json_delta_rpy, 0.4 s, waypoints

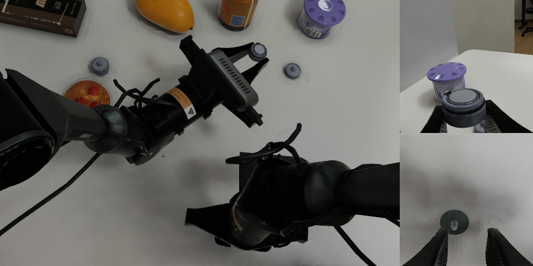R 125 -135 30, -1 -2 -100, -15 -99 2, 26. L 378 -154 118, 64 -77 -6, -77 -63 -6, 26. Camera 3 -6 708, 39 -10 -92, -1 -99 10

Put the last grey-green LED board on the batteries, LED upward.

{"right": {"position": {"x": 2.0, "y": 9.4, "z": -14.6}, "rotation": {"roll": 1.2, "pitch": -0.8, "yaw": -0.1}, "grip": 0.25}, "left": {"position": {"x": 0.0, "y": 0.0, "z": 0.1}, "grip": 0.04}}
